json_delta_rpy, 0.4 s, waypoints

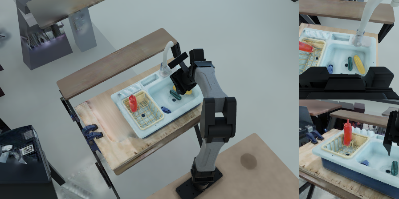R 348 -170 121, 56 9 -82, 16 -99 1, 44. Camera -133 337 1026, 47 -32 -82, -56 -83 0

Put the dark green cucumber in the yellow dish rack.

{"arm": {"position": {"x": -1.5, "y": 1.2, "z": -5.5}, "rotation": {"roll": 0.8, "pitch": 0.7, "yaw": 0.2}}}
